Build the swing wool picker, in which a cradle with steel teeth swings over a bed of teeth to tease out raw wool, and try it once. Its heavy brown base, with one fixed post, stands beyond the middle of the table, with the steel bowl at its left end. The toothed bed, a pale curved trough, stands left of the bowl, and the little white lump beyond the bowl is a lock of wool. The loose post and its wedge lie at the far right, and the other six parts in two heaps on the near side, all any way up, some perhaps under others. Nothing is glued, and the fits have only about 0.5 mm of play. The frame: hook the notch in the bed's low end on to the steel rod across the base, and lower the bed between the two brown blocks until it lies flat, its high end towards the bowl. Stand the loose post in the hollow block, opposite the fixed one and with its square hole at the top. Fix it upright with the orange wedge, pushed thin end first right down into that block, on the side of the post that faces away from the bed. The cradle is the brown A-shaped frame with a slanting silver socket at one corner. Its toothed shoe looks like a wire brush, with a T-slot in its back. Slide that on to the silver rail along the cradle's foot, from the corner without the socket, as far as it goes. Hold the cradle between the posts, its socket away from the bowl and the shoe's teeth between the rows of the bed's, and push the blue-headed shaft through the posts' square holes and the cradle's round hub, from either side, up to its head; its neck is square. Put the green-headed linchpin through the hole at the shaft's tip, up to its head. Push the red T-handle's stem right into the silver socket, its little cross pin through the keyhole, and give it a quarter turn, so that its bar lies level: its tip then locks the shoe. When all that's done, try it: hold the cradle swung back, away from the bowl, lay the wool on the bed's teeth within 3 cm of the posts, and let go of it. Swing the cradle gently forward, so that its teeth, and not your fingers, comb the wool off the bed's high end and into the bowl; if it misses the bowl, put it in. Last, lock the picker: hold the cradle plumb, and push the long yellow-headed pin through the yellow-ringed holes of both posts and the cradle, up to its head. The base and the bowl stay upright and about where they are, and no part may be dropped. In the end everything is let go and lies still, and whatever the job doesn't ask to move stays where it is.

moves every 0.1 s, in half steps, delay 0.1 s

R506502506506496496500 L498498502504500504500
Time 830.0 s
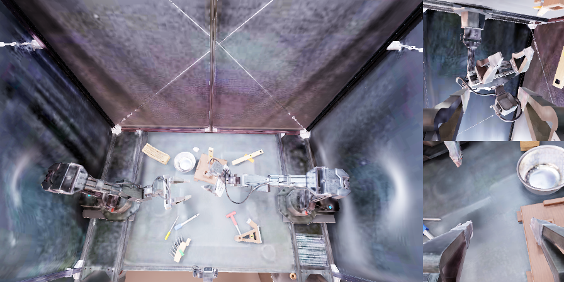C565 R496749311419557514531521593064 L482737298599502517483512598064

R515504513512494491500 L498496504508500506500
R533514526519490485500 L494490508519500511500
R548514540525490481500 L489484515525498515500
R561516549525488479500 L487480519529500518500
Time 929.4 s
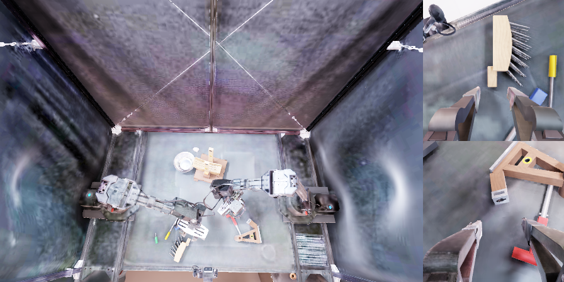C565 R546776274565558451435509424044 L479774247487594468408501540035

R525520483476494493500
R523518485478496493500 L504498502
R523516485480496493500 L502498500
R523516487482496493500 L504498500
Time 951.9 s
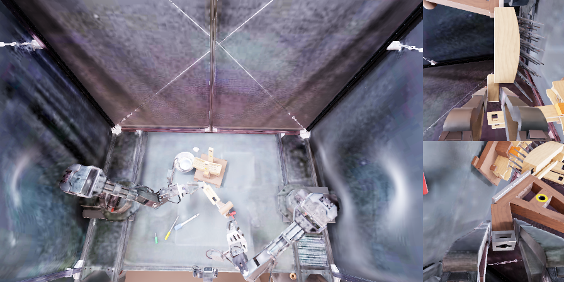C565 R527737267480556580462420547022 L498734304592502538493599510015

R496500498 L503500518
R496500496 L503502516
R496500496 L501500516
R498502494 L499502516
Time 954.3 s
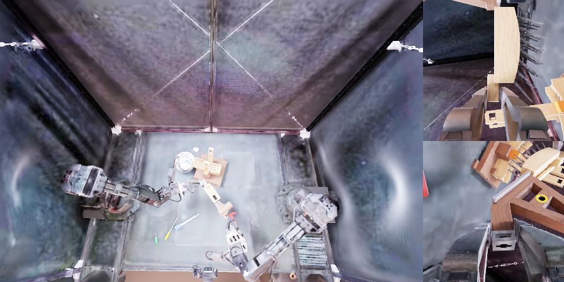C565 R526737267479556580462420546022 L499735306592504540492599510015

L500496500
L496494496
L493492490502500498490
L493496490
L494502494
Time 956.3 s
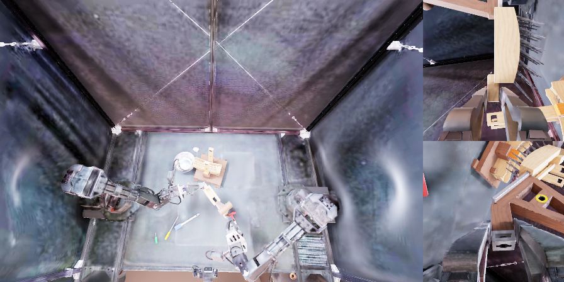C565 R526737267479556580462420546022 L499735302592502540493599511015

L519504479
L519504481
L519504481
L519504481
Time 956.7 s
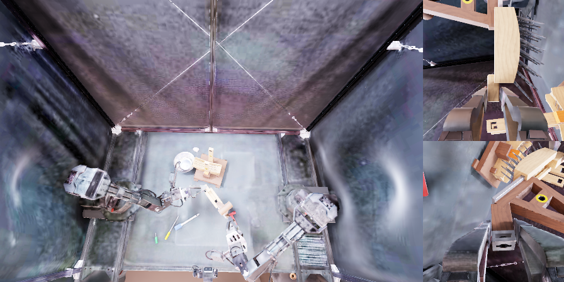C565 R526737267479556580462420546022 L501735300592502540493599511015

L515502485
L510502491
L508500496
L508502494
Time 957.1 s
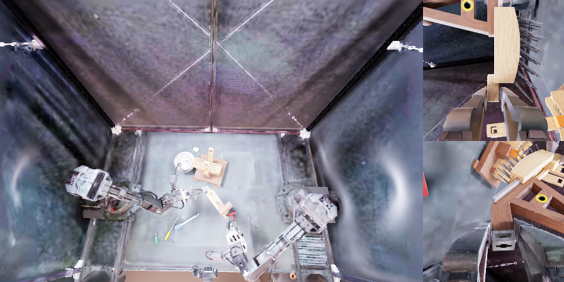C565 R526737267479556580462420546022 L502735298592502540493599511015

L508502494
L508502494
L506502496
hold
hold
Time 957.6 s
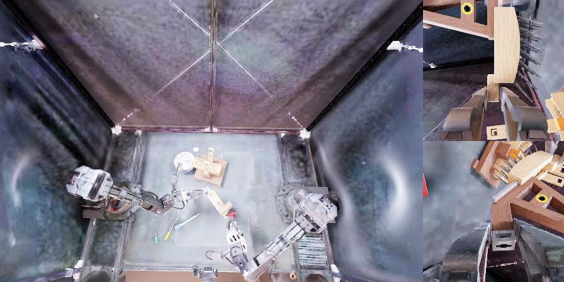C565 R526737267479556580462420546022 L503735298592502540493599511015

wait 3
L507502490
L517504481
L523504473
L522504471
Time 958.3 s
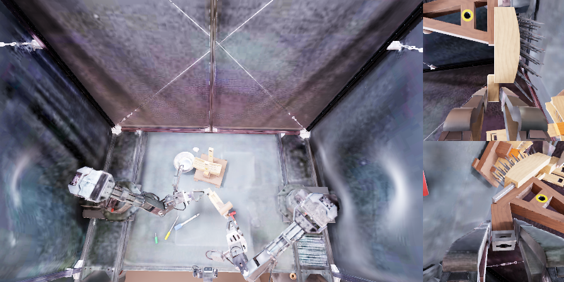C565 R527737267479556580462420546022 L505736295592502540493599511015

L515504479
L513504481
L513504481
L513502481
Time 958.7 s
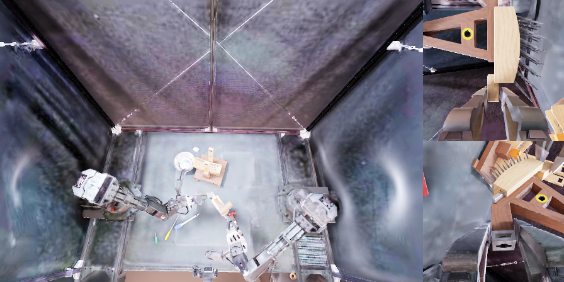C565 R527737267479556580462420546022 L509737291592502540493599511015

L509502485
L507502488500502500490
L507504488
L509502487
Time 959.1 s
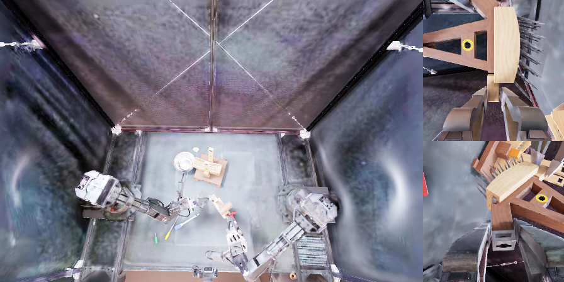C565 R527737267479556580462420546022 L510737289592502539493599511015

L511502485
L507500486
R496498500 L505500490
R494496504 L504498492
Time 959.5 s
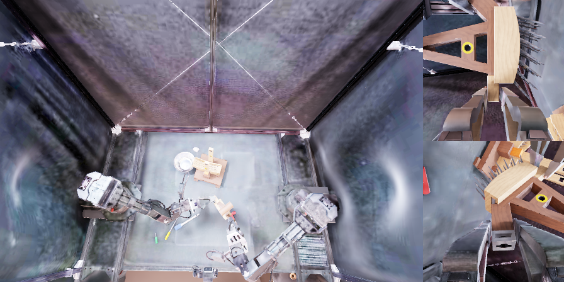C565 R527738267480557580461420547022 L511738289592502540493599511015

R494496502 L502500492
R492496502 L502498492
R494498502 L502498492
R492498504 L502498492
R492498504 L502498492
R492496504 L502498492
R494498504 L502498492
R492498504 L502498496
R494498502 L500498498
R492496504 L500500500502500500514
R492496504 L500500498502500500512
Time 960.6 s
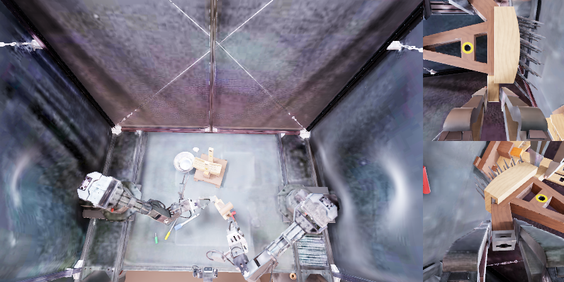C565 R527737267479556580462420546022 L511738288592502540493599511021

R494498504 L500498498500500500509
hold
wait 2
L483496489502502500500
L467498478504504502500
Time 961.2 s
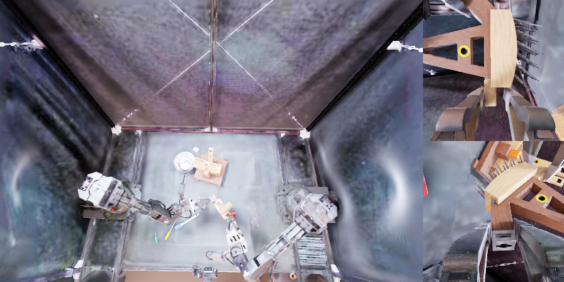C565 R526737267478556580462420546022 L511738288592502540493599511025

L462502464511510509500
L468510456517516515500
L483512451523522519500
L497516446527526521500
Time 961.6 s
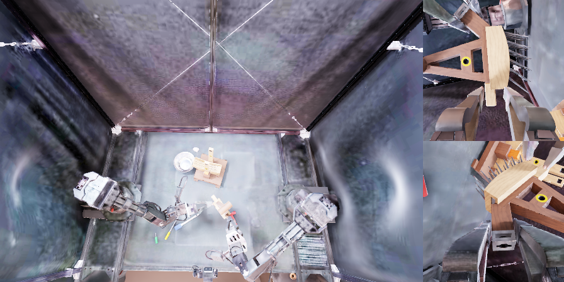C565 R526737267479556580462420546022 L507740280594506532486597522025

R508500506498498500490 L502518454529526520500
R513502513498494500490 L502516456529526518500
R528502539496488498490 L500514458529524516506
R539504558498482498490 L500510460527524515506
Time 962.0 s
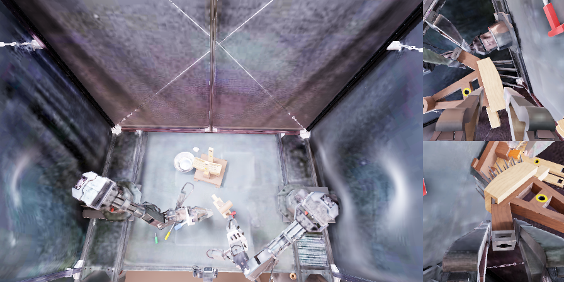C565 R528738270477557579460420546022 L508744272597514519479588542028

R535502554498484498490 L500504470519518511500
R531506556498482496490 L499500474516516507500
R533512564498480494490 L499498476518516505500
R534514574498478496490 L499500472520518507500
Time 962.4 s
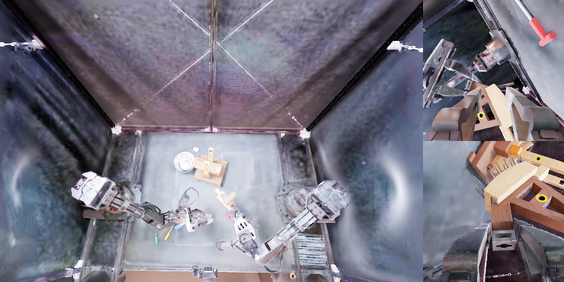C565 R534738280469559575454422542022 L508747267598519510479580556031

R528516579498478496490 L499502472520518507500
R522516581498476496490 L499498472520518507500
R520518583498476494490 L497500474520518507500
R514518581498474494490 L497498474520518507500
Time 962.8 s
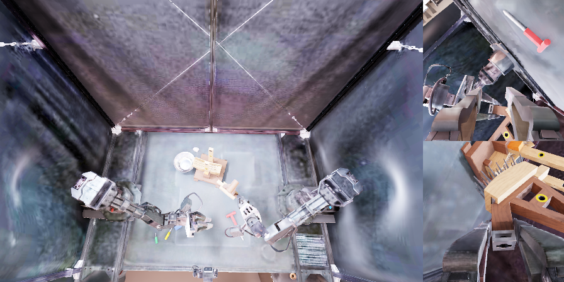C565 R538740296459561568447424536022 L507750261597525501481568571031

R510522582498474494490 L497500474520518505500
R506522580498474494490 L497498474518518505500
R498524580498476494490 L495500474520518505500
R492526579496476494490 L493500474520520505500
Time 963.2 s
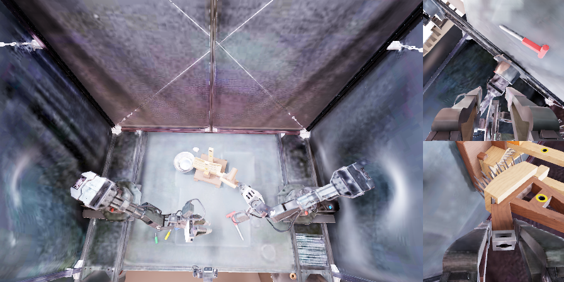C565 R539742309452562562441425530022 L506752257595530495486558580031

R490526573496476492490 L495498476518518503500
R482522569496476494490 L493500476520520505500
R476522567496478496490 L493500474524522505500
R477520553494484498490 L493498480518518503500
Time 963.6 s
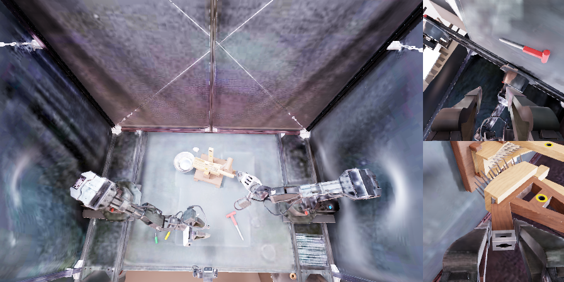C565 R536743323446564554435427521022 L504755252592536487495545589031

R476518537494488498490 L491498478520520503500
R467518524496490498490 L489500477524524503500
R447510519496494498490 L485502473530528502500
R433504518 L485502473530530502500
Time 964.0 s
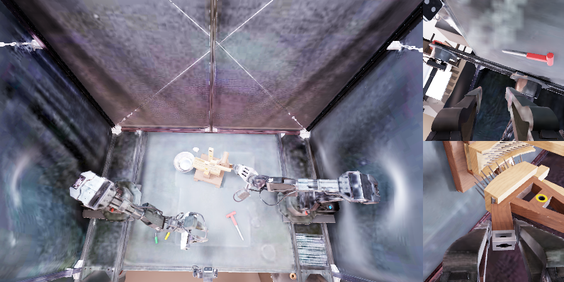C565 R530745330444565551432429517022 L501759247588543479510527596031

R425502516 L482502471530530504500
R421504514 L482502471528530505500
R429504512 L481500473528530503500
R440502509 L481498475528530501500
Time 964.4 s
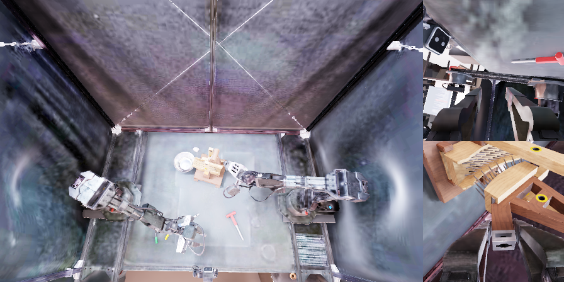C565 R520745333444566551432429518022 L498762243582551472526510596031

R462504504 L479498479530530500500
R478504499 L479496479528532501500
R488504497 L479498483528532501500
R492504496 L479500487528530501500
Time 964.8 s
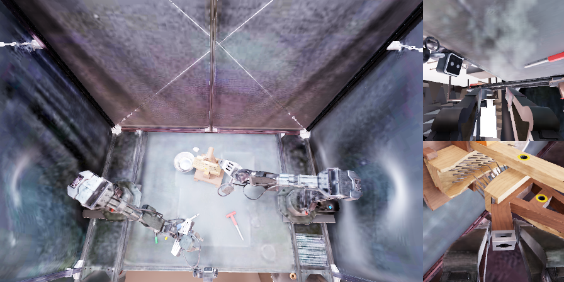C565 R516745334444566550432429518022 L494764239574558467546492589031

R492504494 L479502489528530501500
R492504494 L479502489528530501500
R494502496 L480502493528530499500
R494500496 L480500495526530499500
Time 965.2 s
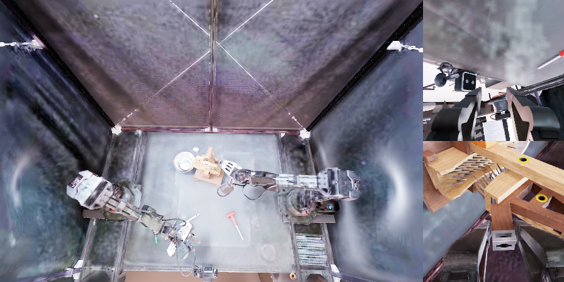C565 R515745334444566550432429518022 L489768238565567465565474572031

L478500495526530501500
L480500497526532501500
L480500499524532501500
L480500501522528501500
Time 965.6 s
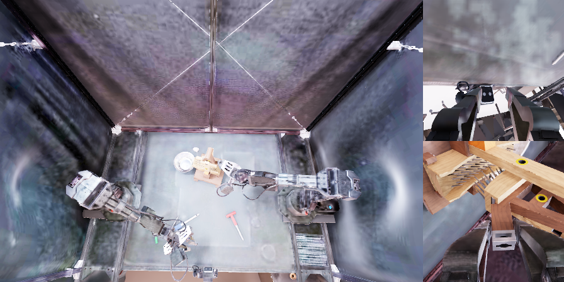C565 R515745333444566549432429518022 L485770237558574466578462550031

L480498503520526501500
L480500505522528501500
L480502507524528503500
L480504509524528503500
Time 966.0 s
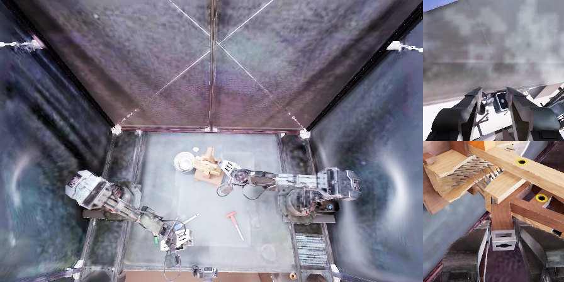C565 R515745333444566549432429518022 L480773238550581468586458528031

L481504511524530503500
L481504513524530503500
L483502515524528503500
L481504517524528503500
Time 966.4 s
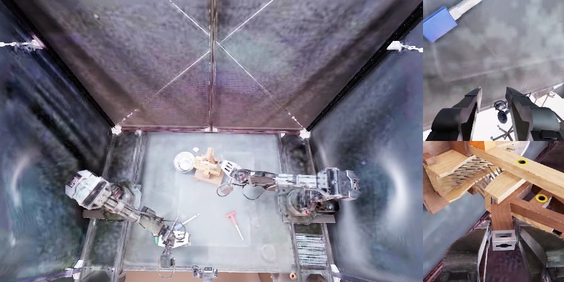C565 R515745333444566549432429518022 L476776241541588474591458498031

L481502517522530503500
L481498517522530503500
L481496517522530505500
L481496519524530505500
